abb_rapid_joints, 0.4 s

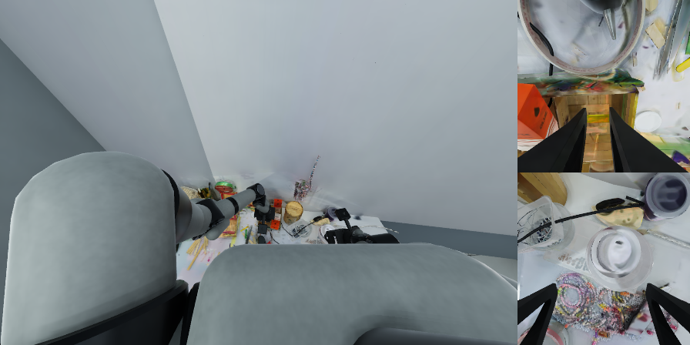R joints 51 37 23 -147 19 63 -13, 304 -278 145, 44 8 -89, 17 -98 0, 89. L joints -21 6 -46 -56 -108 -52 -42, 425 29 41, 0 1 -100, 15 99 1, 21. Torso joints 411. Base. Camera 65 59 788, 69 0 -72, 0 -100 0
T_ROB_R: MoveAbsJ [51.2,37.2,23.1,-146.6,18.8,62.6,-12.9], vmax, fine, tool0;
T_ROB_R: g_MoveTo 89.4;
T_ROB_L: MoveAbsJ [-20.9,5.6,-46.3,-55.8,-107.7,-52.1,-41.7], vmax, fine, tool0;
T_ROB_L: g_MoveTo 21.3;
Set_torso [410.6];
Set_base [0.0,0.0,0.0];

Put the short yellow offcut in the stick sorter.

T_ROB_L: MoveAbsJ [-20.7,2.9,-45.2,-51.2,-112.3,-51.3,-38.1], vmax, fine, tool0;
T_ROB_L: g_MoveTo 19.1;
